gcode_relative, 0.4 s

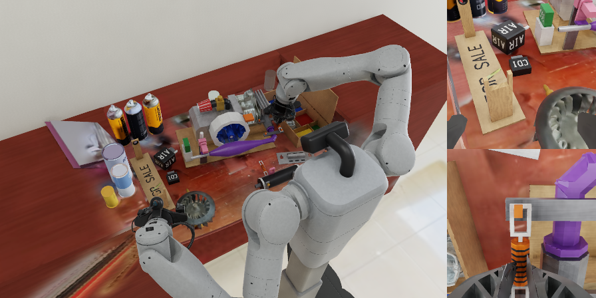R 449 -163 118, 16 -4 -99, 20 98 0, 12. L 259 401 195, 75 -33 -57, -39 -92 3, 82. Camera -363 525 1178, 57 -31 -76, -48 -88 0

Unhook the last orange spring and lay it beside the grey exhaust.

T1 G91 G1 X5.3 Y-1.0 Z0.7 A-0.1 B-0.1 C0.2 S0.0
